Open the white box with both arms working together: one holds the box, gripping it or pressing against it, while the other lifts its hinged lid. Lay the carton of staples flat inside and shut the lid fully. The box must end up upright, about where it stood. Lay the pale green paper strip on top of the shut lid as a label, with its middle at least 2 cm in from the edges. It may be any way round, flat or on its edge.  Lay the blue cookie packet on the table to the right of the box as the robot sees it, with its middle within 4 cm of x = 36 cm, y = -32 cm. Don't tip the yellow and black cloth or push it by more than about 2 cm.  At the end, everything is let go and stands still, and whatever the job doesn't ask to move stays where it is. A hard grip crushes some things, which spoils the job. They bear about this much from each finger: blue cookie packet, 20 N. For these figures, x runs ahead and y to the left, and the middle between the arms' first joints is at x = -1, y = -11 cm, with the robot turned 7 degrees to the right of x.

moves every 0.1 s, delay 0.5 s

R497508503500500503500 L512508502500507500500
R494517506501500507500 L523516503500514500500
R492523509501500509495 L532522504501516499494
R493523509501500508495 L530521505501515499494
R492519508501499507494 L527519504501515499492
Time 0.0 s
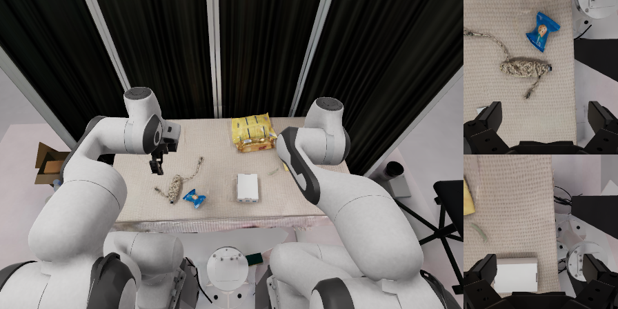C556 R564703370501600498496498400085e558616255 L439703377500600498495498400085e433616262

R492520508501499508500 L528520504500516499500
R493521508501500508495 L529521505500516499494
R493521509501500508500 L529520505500515499500
R492521509501500508500 L529520505501515499495
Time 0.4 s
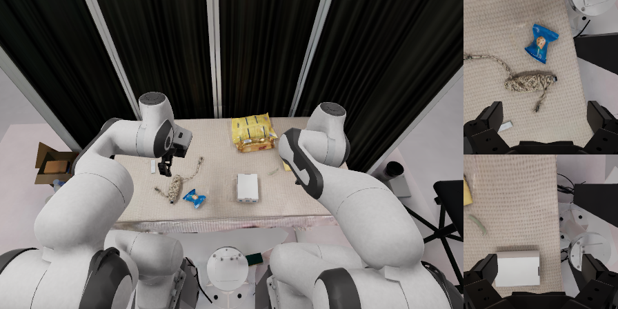C556 R562710372492600498495498400082e559614258 L448709379500600498476498403081e432615265

R492520508501500509500 L529519504501516499500
R493521509501500508495 L528520504501516499494
R493520509501500508495 L529520504500515499500
R491521509501499508494 L530520505500515499495
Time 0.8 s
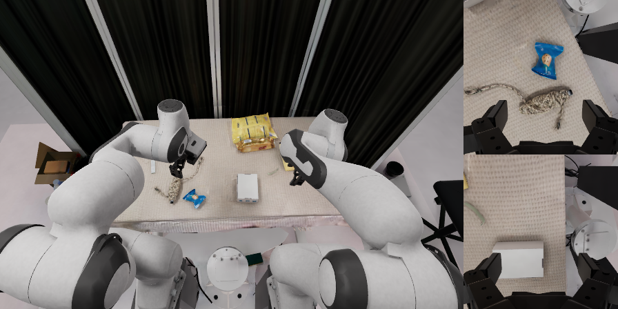C556 R559719375480598499496498400074e562612266 L461718381501600499451499413072e431612274

R492520508501499508500 L529519505500516499500
R493520509501500508495 L529519505500516499495
R493520509501500508500 L529519505500515499500
R493521510501500508500 L530520505500515499493
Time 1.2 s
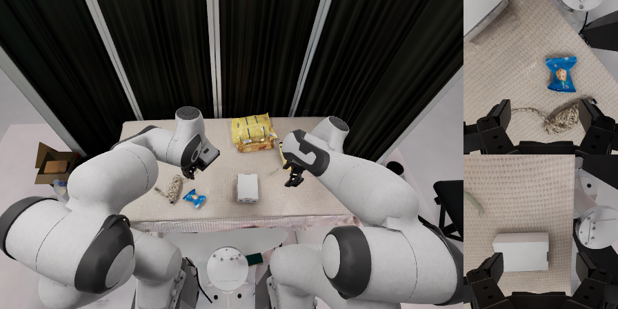C556 R556726378470595499496498400071e564610273 L471725382501600500434501425066e432610282

R493521510501500508500 L530520504501515499500
R492520510502500508495 L528520504501516499494
R493520509501500508495 L528519505500516499500
R493520509501500508494 L528520505500516499494
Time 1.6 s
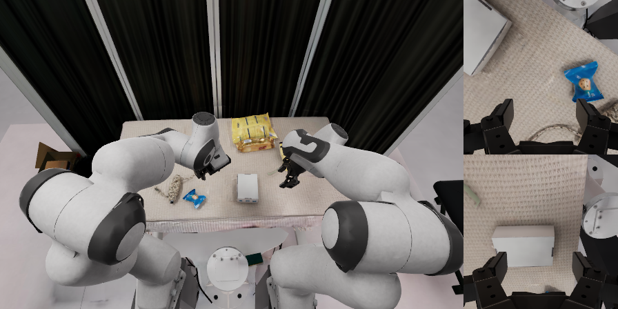C556 R553734381459591500497498400064e566609284 L483733384502600500418501443061e436609294

R493520509501500508500 L529520506500515499500
R493518509501500508495 L527519504501514499495
R494516507501500506500 L522515504501512500500
R496512507501500505500 L517511503501509500500
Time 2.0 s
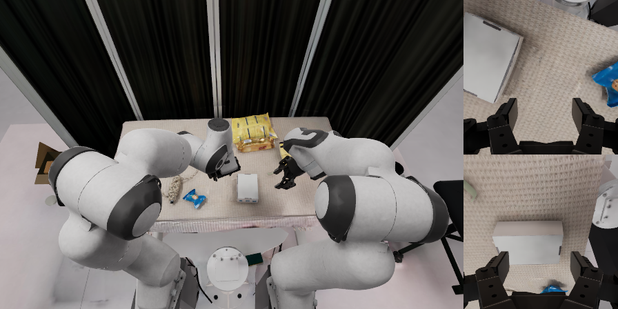C556 R549744384448585501496499400058e565609299 L496742386503600500406503466052e443610307

R498506504 L509506502500505500500
R498505503500500503500 L508506502500504500500
R498505503 L509506502500505500500
R498508503501499503500 L511507502500505500500
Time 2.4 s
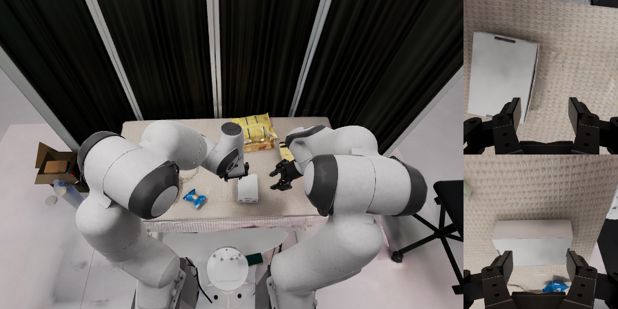C556 R546751387439579501497499400052e563611310 L507749388504600500401504487046e449612316

R498507503 L509506502500504500500
R498505503500500502500 L506505502500504500500
R499504502500500502500 L506505501500503499500
R498505502 L507505501500503499500
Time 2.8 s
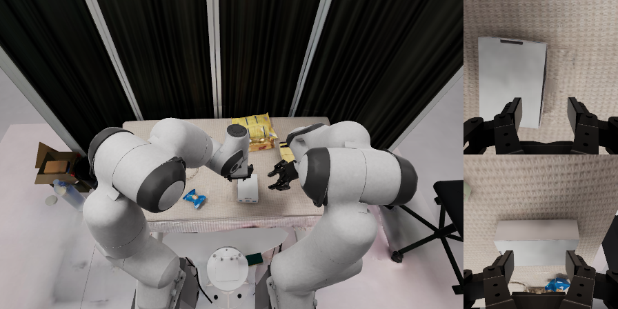C556 R545753388437577502496499400052e562613315 L510751389504600500400504493046e452614319

R499505503500500502500 L506505501500503500500
R498503502 L504503501
R499501502 L502502500
R500501501
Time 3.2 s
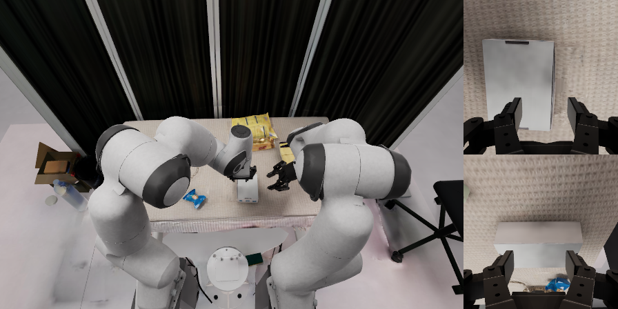C556 R544756388434575501497499400052e561614319 L513754390504600500400504500046e454615322

hold
hold
R499503500 L500502500
R498506500 L500505500
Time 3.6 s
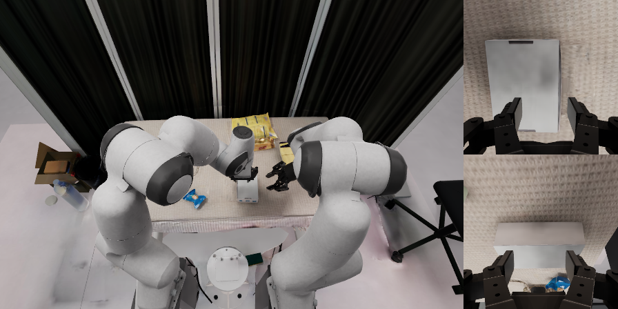C556 R544757389433574501497499400052e561615321 L515755390504600500400504503046e455616324

R497506500 L500505500
R497506501 L500506501
R497506501 L499505501
R498506501 L499505500
R497507501 L499505500
R497506501 L499505500
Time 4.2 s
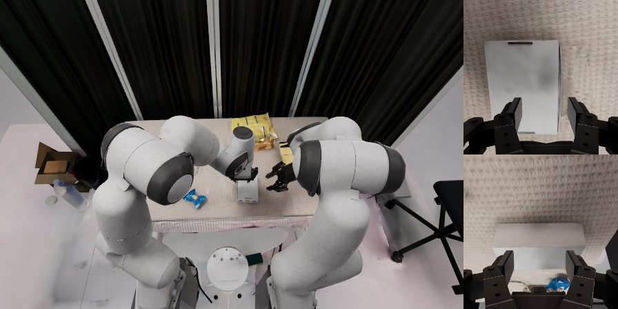C556 R543758389433574501497499400052e560616322 L515756390504600499400504503046e455616325

R497506500 L500506501
R497507500 L499506501
R497507501 L499506501
R497506501 L499504501
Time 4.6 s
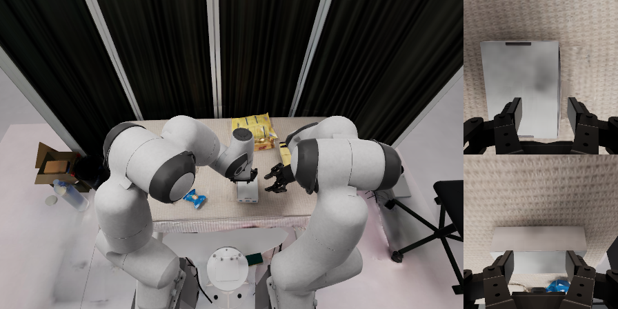C556 R542760389433574501497499400052e560617324 L515758389504600499400504503046e456617326

R497506501 L500505500
R497506501 L500506500
R497506501 L499506500
R497507501 L499506501
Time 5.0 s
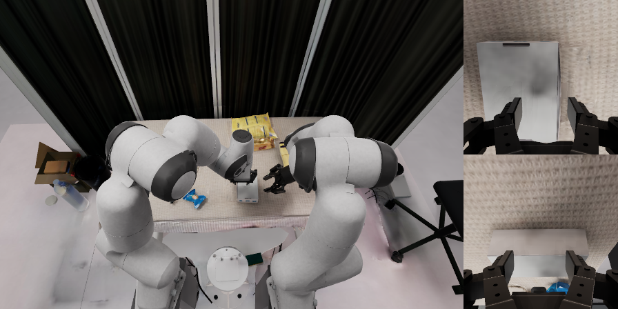C556 R541763388433574501497499400052e559618326 L514760389504600499400504503046e457618327

R497506501 L499505501
R498506500 L500505501
R497506501 L500505501
R496506501 L500505501
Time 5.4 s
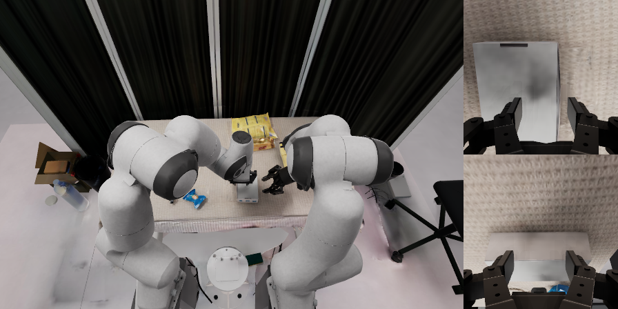C556 R540765388433574501497499400052e558619328 L514762389504600499400504503046e457618328

R500500500 L500500500
R500500500 L500500500
hold
hold
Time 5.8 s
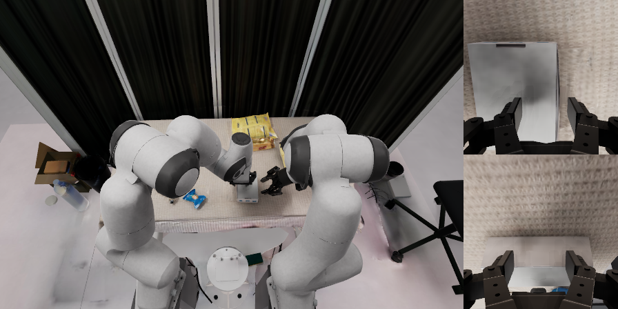C556 R539767388433574501497499400052e558620330 L514764389504600499400504503046e458619329

hold
hold
R498502500 L500501500
R495504500 L500502500
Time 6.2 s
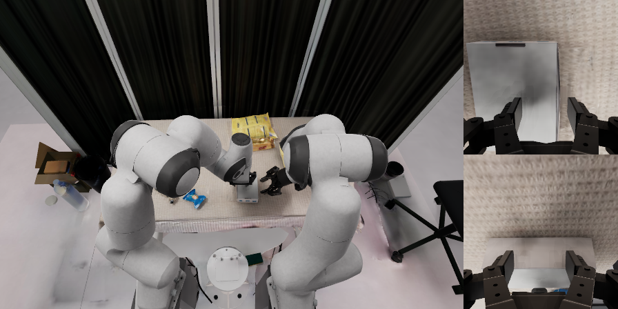C556 R538767389433574502497500400052e557620330 L514764389504600500400504503046e458619329

R494506500 L500503500
R494506500 L500503500
R497503501 L501502500
hold
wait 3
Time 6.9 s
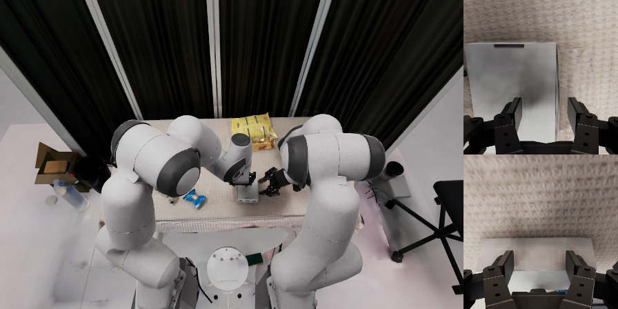C556 R536769388433574501497499400052e556621331 L514765389504600499400504503046e458619330

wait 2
L500501501
L500502501
L500503500
L500503500
L500503500
L500503500
L500503500
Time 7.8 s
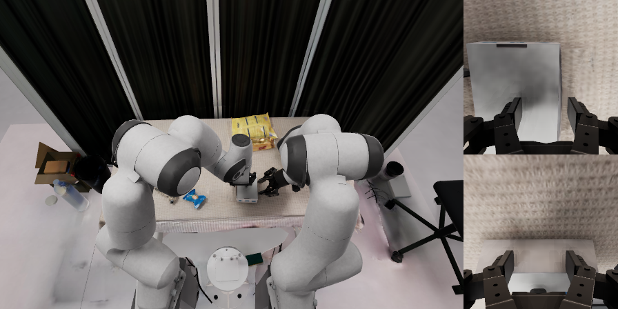C556 R536769388433574501497499400052e556621332 L514765389504600500400504503046e458620330

L500500500
hold
hold
hold
